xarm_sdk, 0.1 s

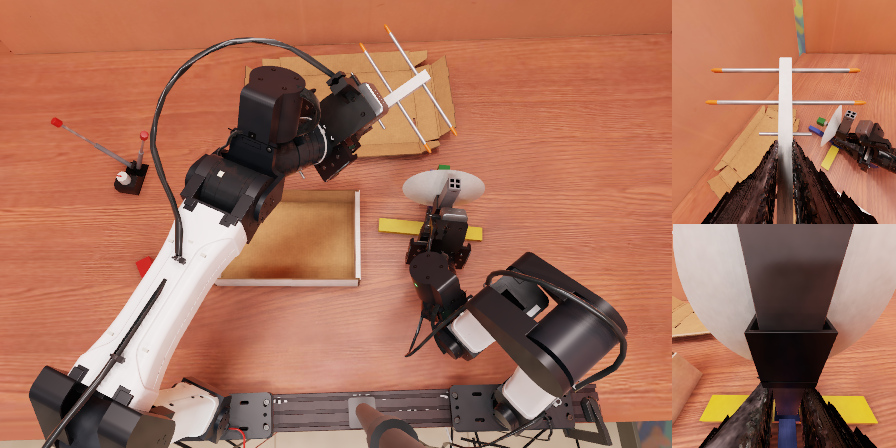R 325 -152 65, 95 -12 -29, -13 -99 -2, 20. L 381 -7 316, 56 -68 -48, -83 -50 -24, 14. Camera 38 30 885, 33 0 -95, -3 -100 -1
right.set_servo_cartesian([325.3, -151.8, 64.8, -176.8, -73.1, -10.7])
right.set_gripper_position(185)
left.set_servo_cartesian([380.8, -7.0, 316.5, -152.8, -57.6, -82.0])
left.set_gripper_position(128)

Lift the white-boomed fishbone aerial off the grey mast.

right.set_servo_cartesian([332.4, -146.3, 79.9, -183.7, -73.8, 14.7])
right.set_gripper_position(0)
left.set_servo_cartesian([375.4, 5.9, 328.4, -126.4, -51.6, -122.3])
left.set_gripper_position(0)
